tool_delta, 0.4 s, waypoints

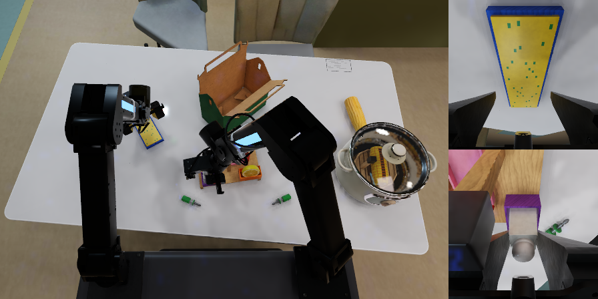R -51 831 275, -35 93 -6, 16 0 -99, 30. L -301 864 498, -26 87 42, -86 0 -52, 80. Camera 912, 0 92 40, 100 0 0

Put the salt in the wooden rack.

R502502502500501500513 L500500500500500499501
